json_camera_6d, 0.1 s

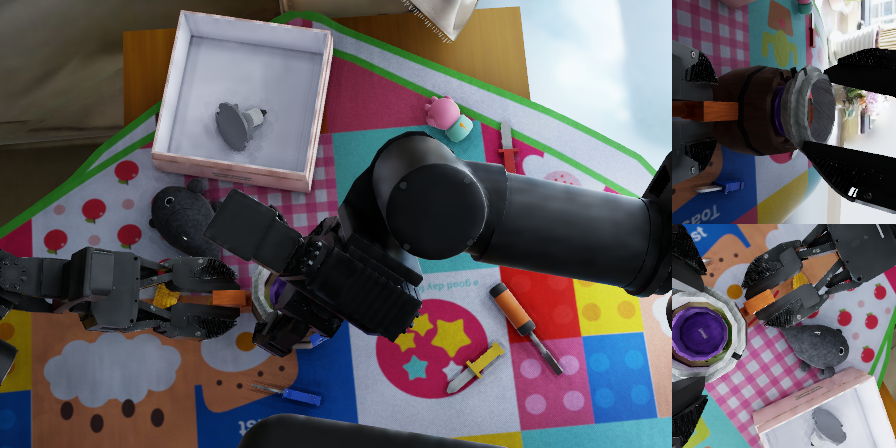R -50 66 987, -29 5 95, 50 -84 20, 72. L -124 88 1057, 88 11 46, 1 97 -24, 16. Camera 1115, 0 -23 -97
{"right": {"position": [-0.050, 0.066, 0.987], "rotation": [-0.818, -0.532, -0.220, 0.496, -0.845, 0.200], "gripper": 0.072}, "left": {"position": [-0.124, 0.088, 1.057], "rotation": [0.473, -0.212, -0.855, 0.007, 0.971, -0.237], "gripper": 0.016}}

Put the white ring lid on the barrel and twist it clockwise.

{"right": {"position": [-0.051, 0.068, 0.989], "rotation": [-0.817, -0.538, -0.209, 0.502, -0.841, 0.202], "gripper": 0.030}, "left": {"position": [-0.123, 0.087, 1.057], "rotation": [0.473, -0.212, -0.855, 0.007, 0.971, -0.237], "gripper": 0.000}}
